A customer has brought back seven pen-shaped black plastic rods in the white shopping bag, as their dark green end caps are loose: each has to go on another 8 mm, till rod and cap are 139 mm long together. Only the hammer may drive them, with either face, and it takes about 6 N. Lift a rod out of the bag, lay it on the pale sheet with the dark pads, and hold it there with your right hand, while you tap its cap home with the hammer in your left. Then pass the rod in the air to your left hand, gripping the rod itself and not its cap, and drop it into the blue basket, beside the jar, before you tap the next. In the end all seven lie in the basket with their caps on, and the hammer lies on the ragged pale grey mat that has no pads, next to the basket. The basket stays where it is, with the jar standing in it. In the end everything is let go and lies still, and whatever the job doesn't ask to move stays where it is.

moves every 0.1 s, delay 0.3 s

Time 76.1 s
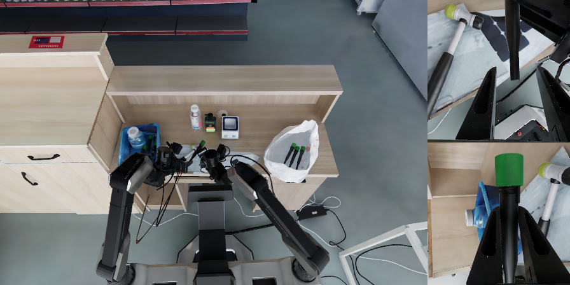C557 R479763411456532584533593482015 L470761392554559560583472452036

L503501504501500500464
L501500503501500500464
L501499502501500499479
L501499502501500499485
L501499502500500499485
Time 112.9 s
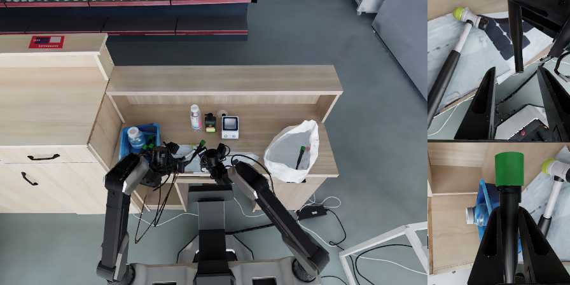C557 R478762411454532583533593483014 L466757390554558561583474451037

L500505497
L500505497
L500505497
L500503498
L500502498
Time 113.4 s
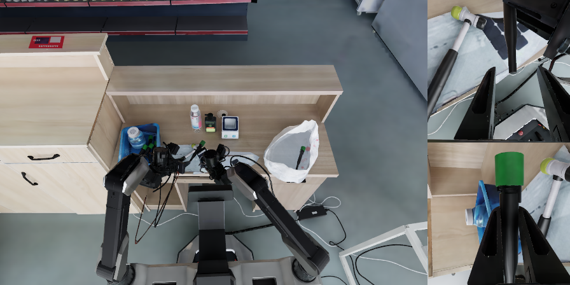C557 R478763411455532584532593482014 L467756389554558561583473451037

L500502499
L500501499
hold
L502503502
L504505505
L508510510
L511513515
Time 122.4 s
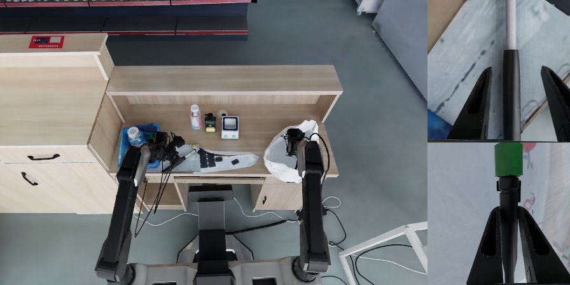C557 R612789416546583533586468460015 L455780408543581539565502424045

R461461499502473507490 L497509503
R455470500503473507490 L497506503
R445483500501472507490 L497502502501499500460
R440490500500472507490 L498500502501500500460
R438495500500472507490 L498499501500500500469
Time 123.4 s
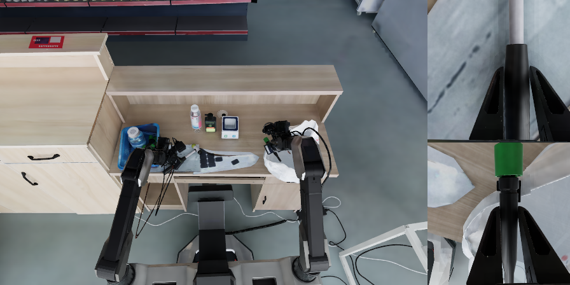C557 R566767416488587548589488545015 L455791409543582539565502424023

R444525498499477505490 L510486498498495501490
R445537498499480504490 L522480499498491502490
R452547496498483504490 L545478498498486503490
R460550495497486503490 L562479496498483503490
R477543496498492501490 L567481496499485503490
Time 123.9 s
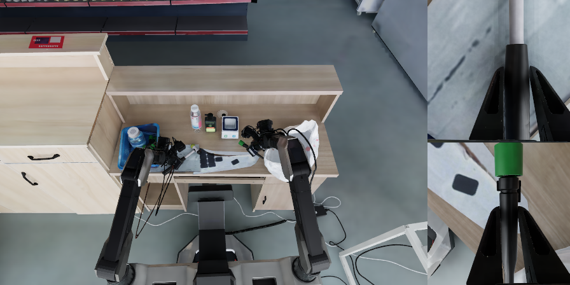C557 R541769415462584537564495577015 L455791408541583538568500427023

R488536497499496500490 L563486496499487502490
R495523498 L546497496500492501490
R497510500 L532504496502497500490
R498501501 L518504498
R498499501 L512502499
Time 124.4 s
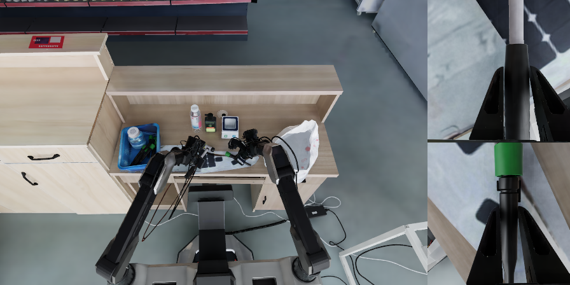C557 R525791413453584525548500588015 L480786404522589540587500451023

R498498501 L508497502
L506496502
L504495503
L504495503
L504495502
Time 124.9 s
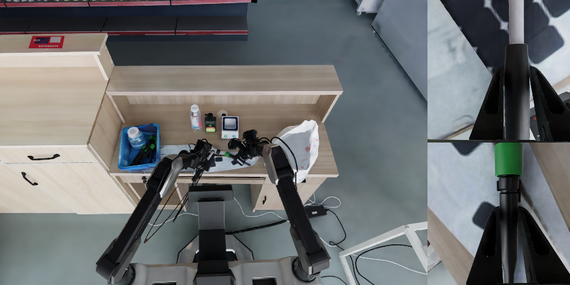C557 R525791413452584526547499588015 L486789402521589540588501453023

L503495502
L503496502
L502496503
L501496503
L501496502
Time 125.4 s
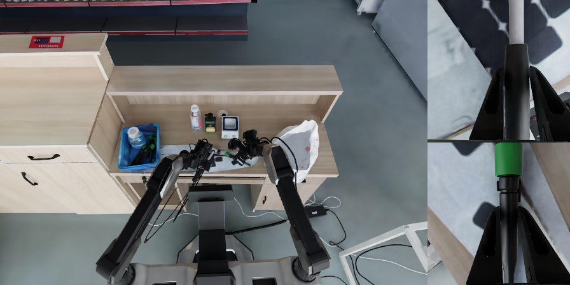C557 R525791413452584526547499588015 L487789402521589541588501453023

L501497502
L501498501
hold
hold
hold
hold
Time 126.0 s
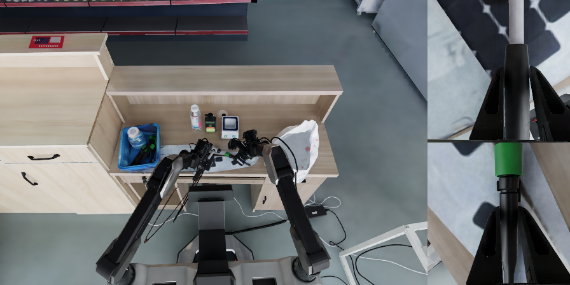C557 R525791413452584526547499588015 L487788403521588542588501453023

R500501500 L489497507
L479493514
L515497493
L557502469
L526503484499504499490
L465501515498506500490
R498500502 L477504509
L534505478501496502490
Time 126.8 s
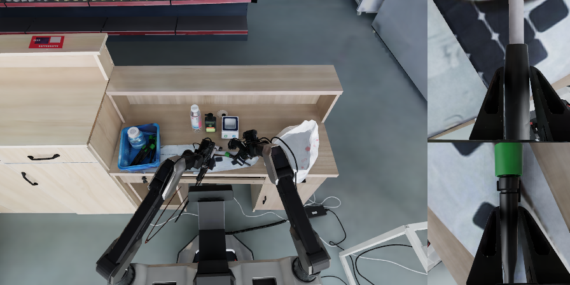C557 R525792413452584526547500588015 L494786401520588544590501456023

L528502482499505498490
L471500512498508499490
L476502512
L533505480501495502490
L529503481498505499490
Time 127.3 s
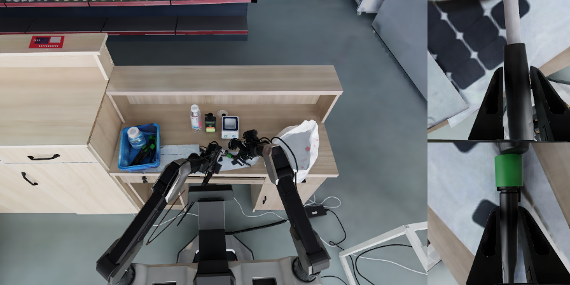C557 R525792413452584526547499588015 L496787399524588541587499451024

L470501512498508499490
L437500533
L457500523501495502490
hold
L511502492499505500490
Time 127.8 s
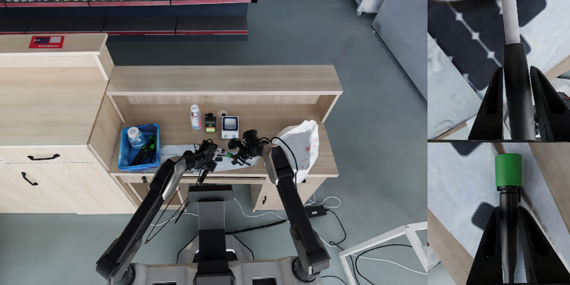C557 R525791414452584527547499588015 L488787404523588541588499452024

L503502496
L498502499
L497502500
L498502500
L499502499
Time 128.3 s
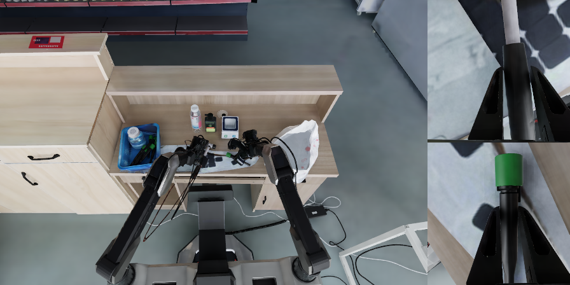C557 R524791414452584527547499588015 L483786406522588542589500454024

hold
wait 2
L495497500
L490493501500501500490
R501495500 L476488504502507499490
R501491499 L465485508504513497490
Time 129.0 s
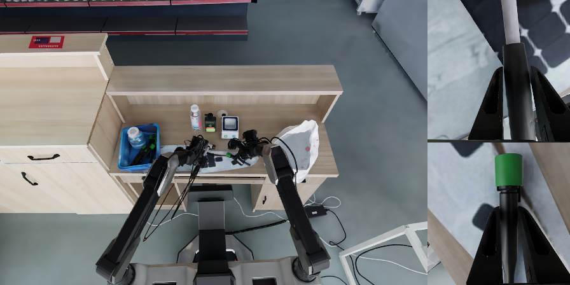C557 R524791414452584527547499588015 L482786406522588542588501453024

R499480500500502502490 L453490509504518496490
R497471501500503503490 L448498508504522496490
R492467503499508508490 L452508506503518498490
R489468503498512512490 L458514505502513498490
R486474501498515515490 L474518503500507498490
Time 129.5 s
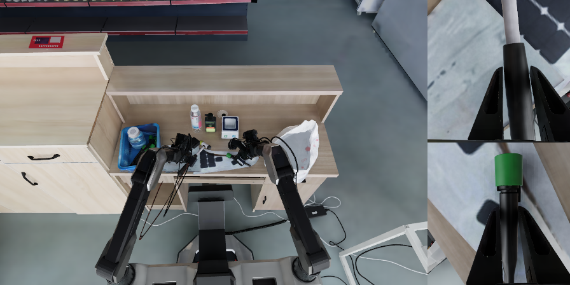C557 R525790412452584525548501587015 L469783407535586538573500431024

R484477500497517517490 L484522501499502499490
R483478498496517517490 L495516500
R483478498497516516490 L500509501
R483478499497516516490 L501504500500500500522
R483478498497517517490 L501503499500500500522
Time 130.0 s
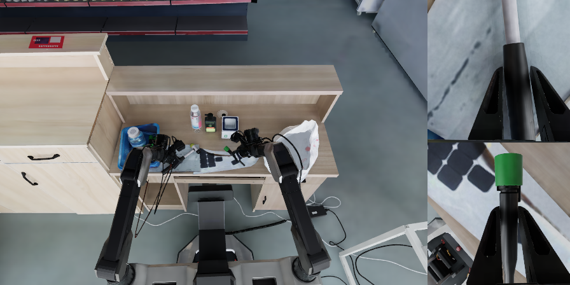C557 R520780413442575533566519573015 L454790408543584533560500420024

R483478498497517517490 L500503499499500500518
R484479498497517516490 L500504497
R483480499497517516490 L498497495
R481481498497517517490 L496491493
R475486497497517517490 L493475490499499500500
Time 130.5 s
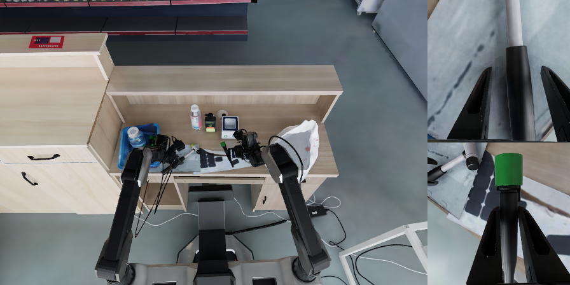C557 R512770413435558549576549543015 L454791410544583535560502420044

R471490496497517516490 L490463488500498498500
R465494496497516516490 L498459483500492493495
R462500495496516516490 L508461478500486488495
R461503495495516516490 L519467469499483483494
R460501495496516517490 L527470465499482481500
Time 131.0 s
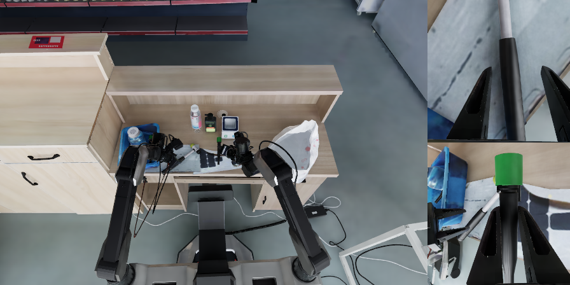C557 R502762413439543567566574513015 L452780406545582536562500421044

R461499496497515516490 L527472464499482482500
R462500495497514515490 L526473466500483483500
R471500496497510511490 L519481474500487487500
R479501496498506507490 L514489480499492491500
R490500499500503503490 L506497489498496496500
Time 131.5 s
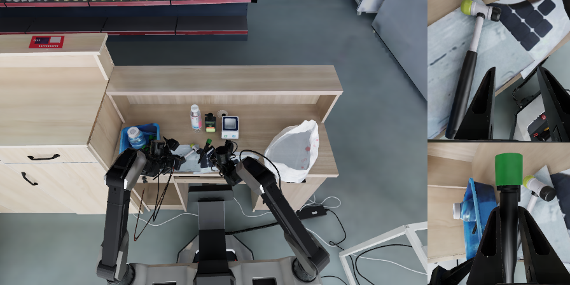C557 R488763412450535579545589489015 L461764396553566552579483441037

R497499501 L501502494498498499500
L500502498
R500497501 L500503498
R500496501 L500503498
R500497501 L500503498
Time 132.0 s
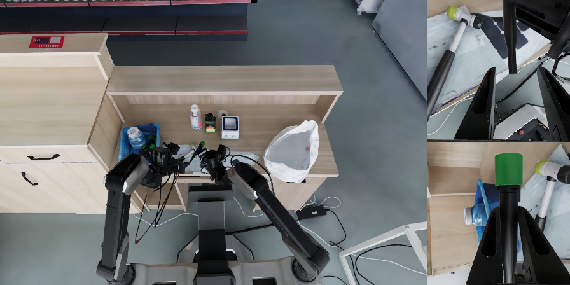C557 R479763410455533583533593482015 L467757389555558560583473451037

L500502498
L500502499
hold
hold
L502503502
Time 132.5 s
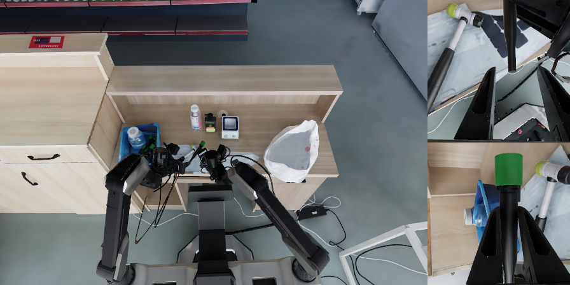C557 R479763411455532583533593482015 L467757389554558560583472452037

L504505505
L508510510
L510514514
L511516513
L511514512
L508509509
L505505506
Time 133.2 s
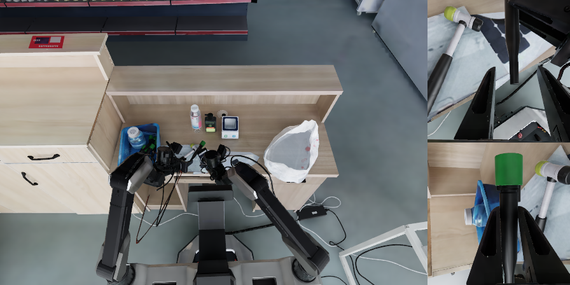C557 R479763411455532583533593482015 L469760392554558561583472452037

L502503503500500500462
L501502502500500500462
L501501501500500500477
L501500501500500500485
L501501501500500500485
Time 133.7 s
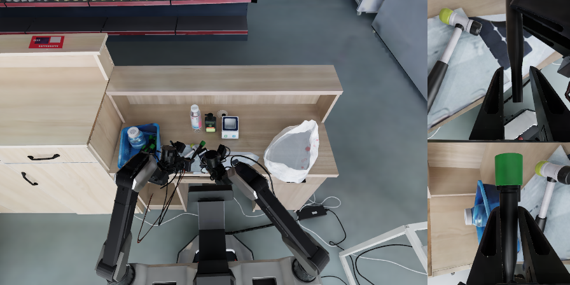C557 R479763411455532583533593482015 L472764396554558560583472452019

L501500501500500500485
hold
hold
R500500500499500500520
R500500500500500500520
R500500500500500500516
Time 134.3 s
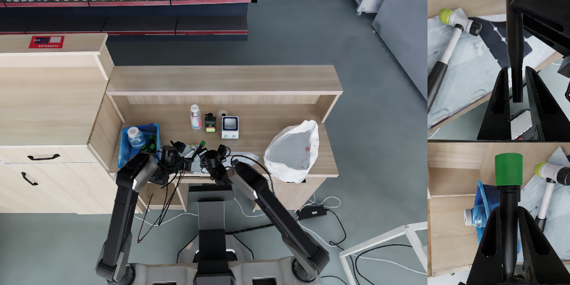C557 R479763411455532583533593482015 L473764396554558560583472452015

hold
hold
hold
hold
R505498497
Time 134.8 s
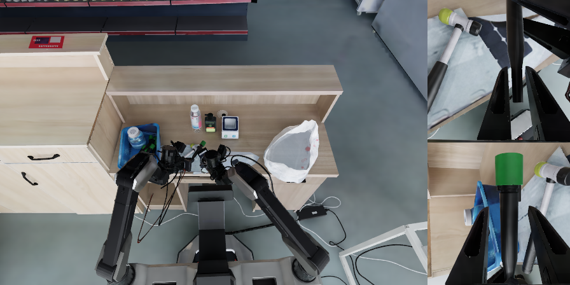C557 R479763411455533583533593481034 L473764396554558560583472452015

R511496494
R523490488500500499500 L493499500
R534485485500499498500 L487497501
R545481484501496491500 L472495501
R551477484502493485500 L459492503500501502490
R555474484503491481500 L446492505501502507490
R557472483503490479500 L440492508502502509490
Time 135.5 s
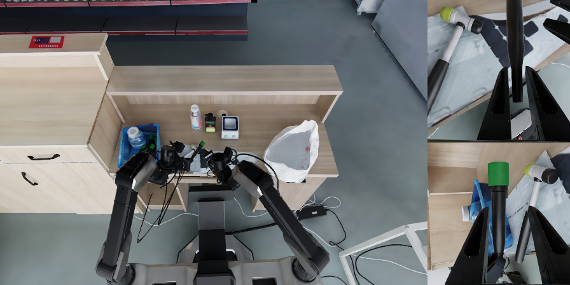C557 R486762406455534583535592481034 L472764396555558560583471452015

R558473483503490478500 L436492509502502512490
R558473483503490477500 L434493511502503514490
R556474484502490478500 L434491513502504514490
R553474484502490480500 L433492513502504514490
R541478489503494486500 L437497512502503511490
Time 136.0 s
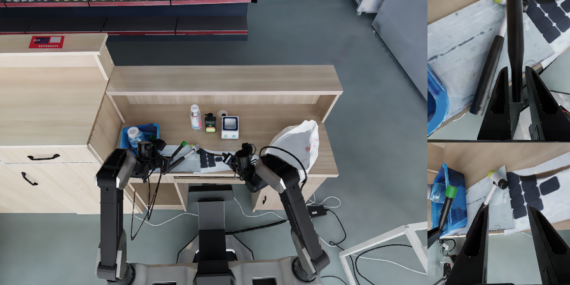C557 R514755396455549575572570497034 L444763397549567557584483448015

R529483493503497491500 L441502511502502508490
R513490496501498496500 L447512510501501504490
R505497498 L451521508
L461526506
L470526504
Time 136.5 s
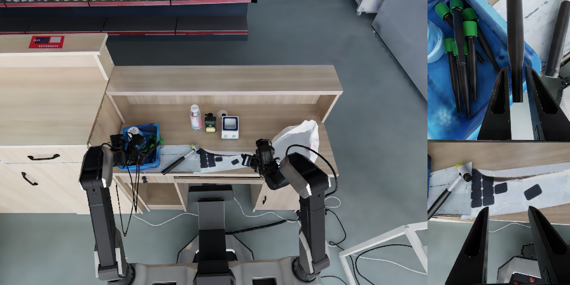C557 R533746391461557572588547510034 L415761401539574556582500443015

L484520502
L493514500
L498507500502501501531
L498502500502501501531
L498500499501501501523
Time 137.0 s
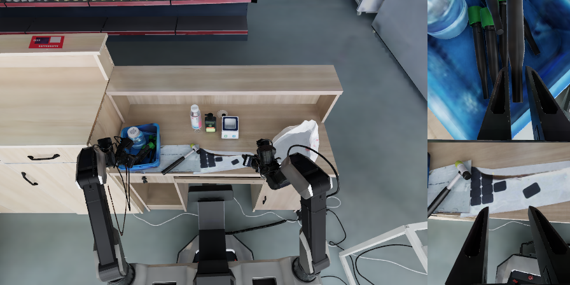C557 R534746391460558571588547510034 L401772403538575554583499444015

L499500499500501501505
hold
hold
hold
hold
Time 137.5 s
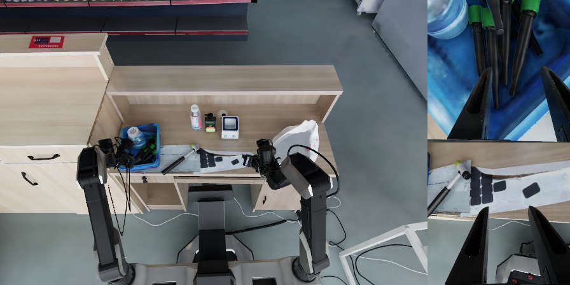C557 R534746391460558571588547511034 L401773403538574555583500444044

hold
L499494498
L500488496
L502475493501499500500
L504466491
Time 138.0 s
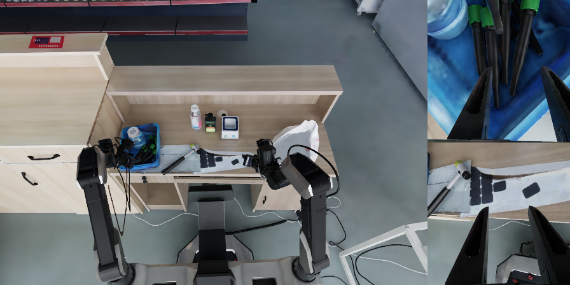C557 R534746391460558571588547511034 L401773403538574555582501443044

L505458490502492498500
L506455490504486497500
L509456489505481497500
L512458490506479497500
L512469491505485497500
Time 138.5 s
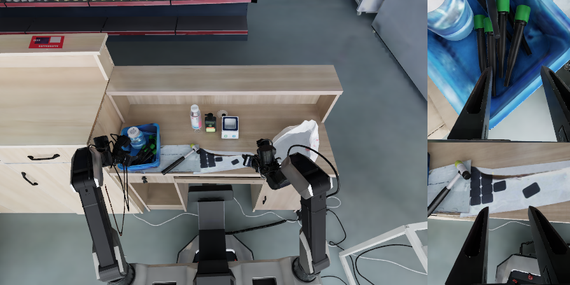C557 R534746391460558571588547511034 L401759399534573560586502449044

L509479493503491498500
L504492497501495499500
L504499499
L503501500
L502501500
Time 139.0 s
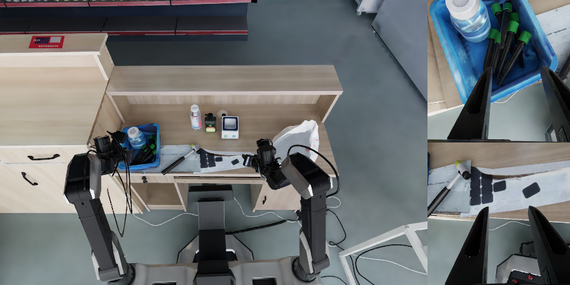C557 R534746391460558571588547511034 L404742396519567572596503473044

L502501500
L502501500
L502501500
hold
hold
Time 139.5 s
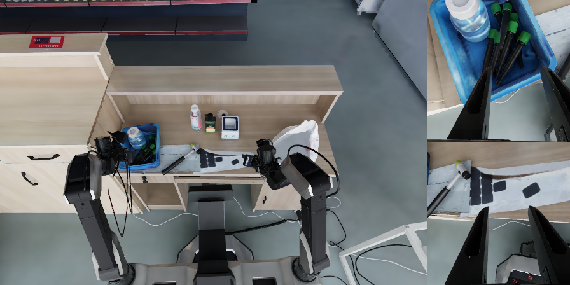C557 R534746391460558571588547511034 L405742396518566572596502474044

hold
hold
hold
hold
hold
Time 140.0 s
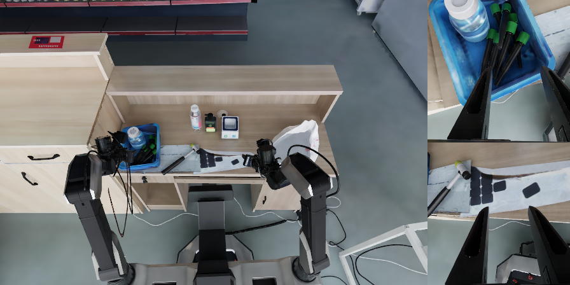C557 R534746391460558571588547511034 L405742396518566572597502474044

hold
hold
hold
hold
hold
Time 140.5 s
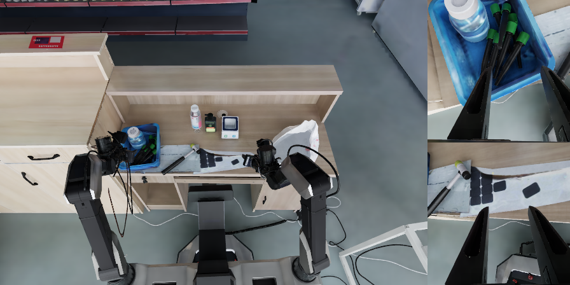C557 R534746391460558571588547511034 L405742396518566572597502474044

hold
hold
hold
hold
hold
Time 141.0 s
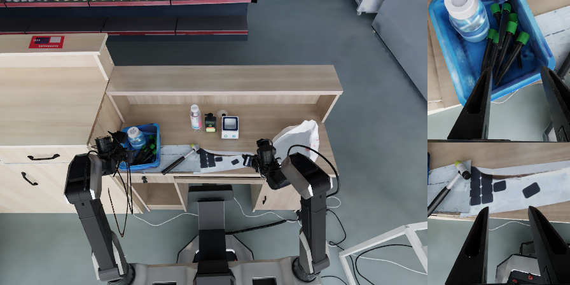C557 R534746391460558571588547511034 L405742396518566572597502474044

done
